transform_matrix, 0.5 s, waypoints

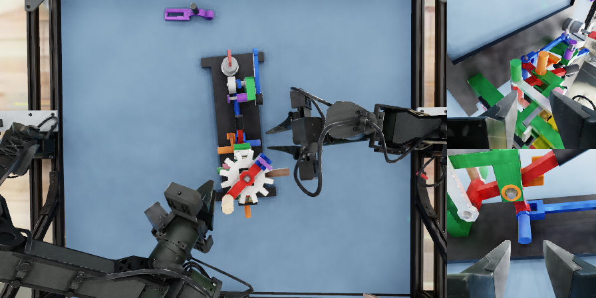R 11 -88 57, -14 85 -50, 99 10 -10, 29. L -92 46 126, 66 -43 -62, 71 7 71, 29. Camera 4 2 697, -2 3 -100, 0 -100 -3
right matrix: 0.038 0.990 -0.136 0.011 0.510 0.097 0.855 -0.088 0.859 -0.102 -0.501 0.057; gripper: 0.029
left matrix: 0.259 0.705 0.660 -0.092 0.900 0.071 -0.429 0.046 -0.349 0.705 -0.617 0.126; gripper: 0.029

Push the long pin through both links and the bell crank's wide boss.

right matrix: 0.033 0.990 -0.134 0.011 0.510 0.098 0.854 -0.092 0.859 -0.097 -0.502 0.059; gripper: 0.002
left matrix: 0.269 0.704 0.657 -0.092 0.898 0.063 -0.435 0.047 -0.348 0.707 -0.615 0.127; gripper: 0.030
